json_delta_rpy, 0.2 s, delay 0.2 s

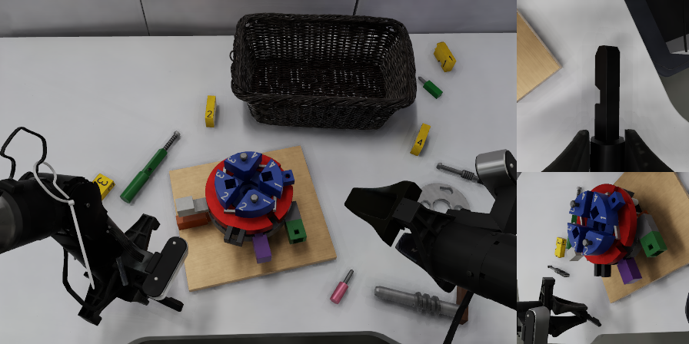R 195 -128 232, 57 56 -60, -15 -65 -74, 99. L 180 153 47, -13 -23 -97, -91 42 2, 17. Camera -9 9 698, 50 -1 -87, -1 -100 1

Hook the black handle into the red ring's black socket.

{"right": {"grip": 1.00}, "left": {"position": {"x": 0.3, "y": 0.0, "z": 0.0}, "grip": 0.00}}
